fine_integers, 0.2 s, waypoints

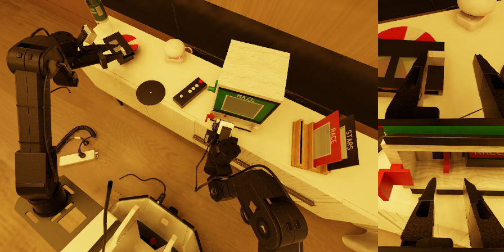R 460 -6 329, 92 24 -32, 25 -97 0, 27. L 484 508 381, 90 -34 -28, -35 -94 2, 46. Camera 183 -33 919, 32 21 -92, 54 -84 0
45962,-582,32938,-24141,-3101,-17391,2652,48428,50822,38135,23177,-3961,17245,4595

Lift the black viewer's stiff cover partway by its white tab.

45938,-627,32697,-24162,-3113,-17396,2542,48536,50862,37126,22905,-4248,17061,4468
